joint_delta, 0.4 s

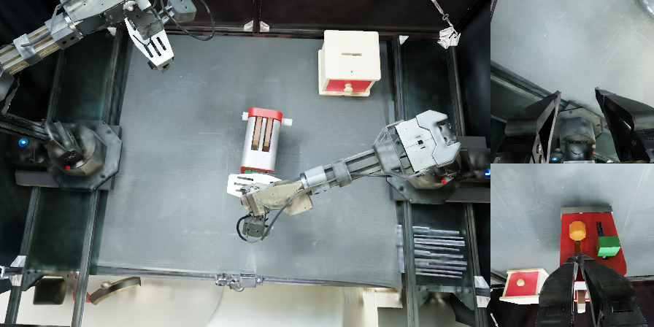R joints 18 27 -12 -22 87 -59, -61 -32 116, 42 -8 -90, 14 99 -2, 0. L joints 34 -13 10 1 87 -1, 173 226 257, 4 -7 -100, -82 -57 0, 41. Camera -277 1 1035, 26 2 -97, 4 -100 -1

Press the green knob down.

R490527386492559454500 L500500500500500500501
